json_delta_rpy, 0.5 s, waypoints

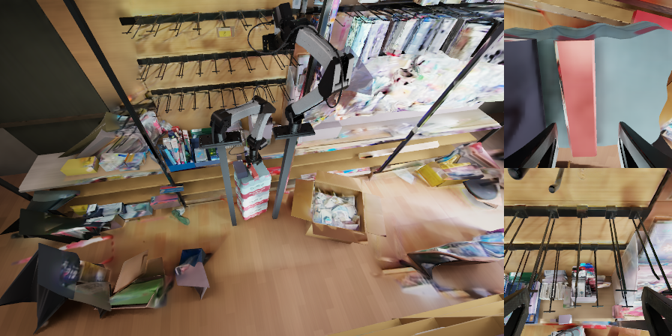R 274 -132 806, 83 -1 -55, 0 -100 2, 98. L 134 -5 86, 4 0 -100, 22 -98 0, 53. Camera -742 163 1234, 59 -11 -80, -18 -98 0

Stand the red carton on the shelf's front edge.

{"right": {"position": {"x": 0.1, "y": 0.0, "z": 0.3}, "rotation": {"roll": 0.1, "pitch": -0.1, "yaw": 0.0}}, "left": {"position": {"x": -6.5, "y": 3.6, "z": -6.1}, "rotation": {"roll": -0.2, "pitch": 1.9, "yaw": 0.9}}}
